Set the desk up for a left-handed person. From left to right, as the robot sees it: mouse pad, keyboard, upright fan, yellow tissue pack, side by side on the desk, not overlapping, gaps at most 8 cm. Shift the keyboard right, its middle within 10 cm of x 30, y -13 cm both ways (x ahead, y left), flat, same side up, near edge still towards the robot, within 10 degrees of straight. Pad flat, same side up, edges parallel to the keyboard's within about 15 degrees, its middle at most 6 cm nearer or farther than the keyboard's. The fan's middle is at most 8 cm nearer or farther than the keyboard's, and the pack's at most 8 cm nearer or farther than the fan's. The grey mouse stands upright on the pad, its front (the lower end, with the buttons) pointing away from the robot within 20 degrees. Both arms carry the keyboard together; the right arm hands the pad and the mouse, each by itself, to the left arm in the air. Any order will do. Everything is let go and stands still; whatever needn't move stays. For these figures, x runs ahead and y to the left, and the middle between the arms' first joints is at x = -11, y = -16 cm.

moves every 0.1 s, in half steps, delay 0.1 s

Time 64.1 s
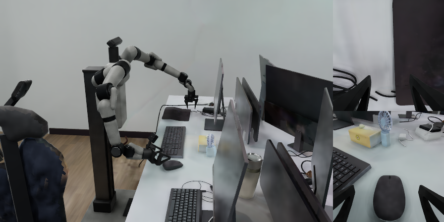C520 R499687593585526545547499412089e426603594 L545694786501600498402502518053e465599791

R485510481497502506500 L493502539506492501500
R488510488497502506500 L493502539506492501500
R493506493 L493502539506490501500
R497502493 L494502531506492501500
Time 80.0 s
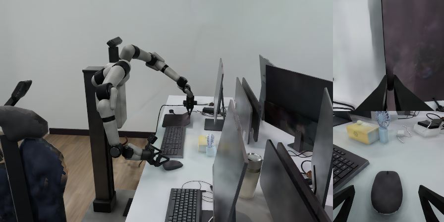C520 R497688591585528544546499411089e426603594 L541698762498600501400498509008e470598786

L523540488
L522530490
L522526490
L516514491
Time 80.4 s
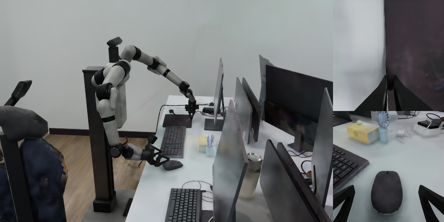C520 R497688591585528544546499411089e426603594 L544705761498600500400498509008e473604782

L510504492
L507500493
L507500493
L507500493
L507500493
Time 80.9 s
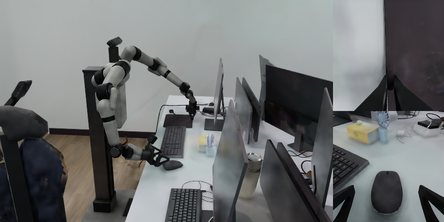C520 R497688591585528544546499411089e426603594 L545706761498600500400498509008e474606781

L505500495
hold
hold
hold
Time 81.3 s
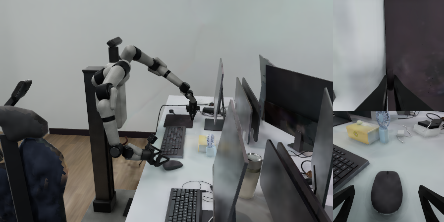C520 R497688591585528544546499411089e426603594 L546706760500600500401500510008e474606781

L500502498
L500506500
L500504500498500500528
L500502500498498502528
L499502504500498502522
L497502506
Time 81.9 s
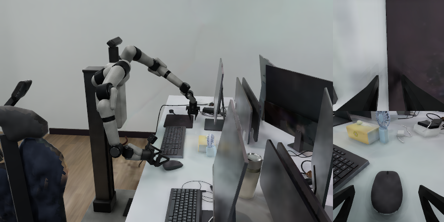C520 R497688591585528544546499411089e426603594 L547707760500600499401501511033e474606781

L495502503
L495502503
L497502504
L498476502500500500506
L498450500500500500506
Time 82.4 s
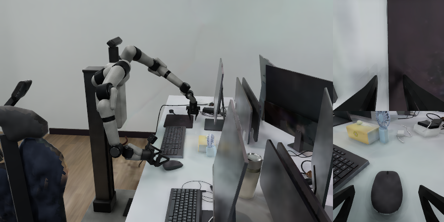C520 R497688591585528544546499411089e426603594 L547707760501600499401501510036e473605782

L476420498498498500522
L456404498496498499520
L429410499494498501532
L422416504494498501523
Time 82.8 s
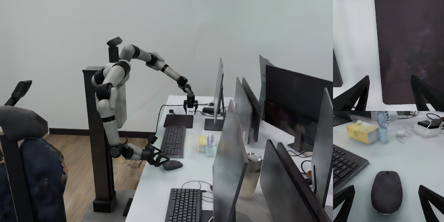C520 R497688591585528544546499411089e426603594 L540692758500600496401501511063e468596787

L436438505496498501521
L460454505496496497511
L481476503498498498506
L492492501
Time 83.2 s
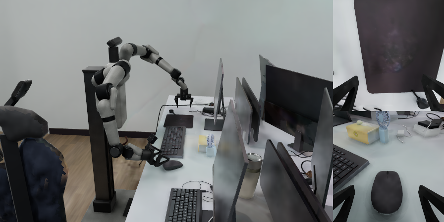C520 R497688591585528544546499411089e426603594 L529682758499600493401500511088e459585792

hold
hold
R511520506
R522542512
R531554520502502500500
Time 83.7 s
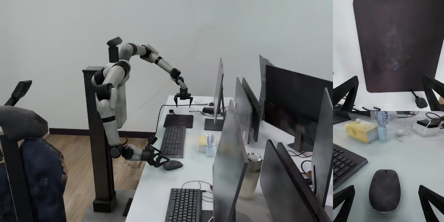C520 R498690590586529543545498411089e426605594 L528681758500600493401500511089e458585793

R529556528
R521546518
R516536511
R515532509
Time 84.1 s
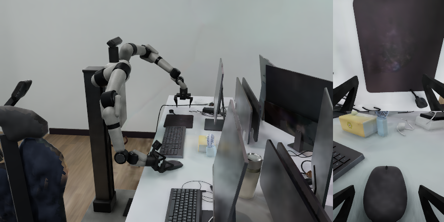C520 R503699594586529543545499411089e430614596 L528681758500600493401500511089e458584793

R512532510
R508520510502500500460
R503508507502500500460
R502502502500500500461
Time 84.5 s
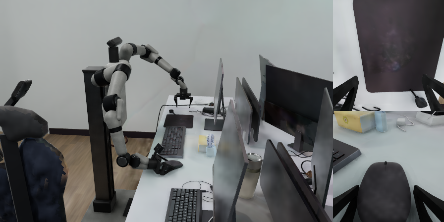C520 R505704595586529542544499410069e432619598 L528681758500600493401500511089e458584793

R502500502500500500473
R502500502500500500473
R502500502500500500473
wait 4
R500486500 L497498495498498502500
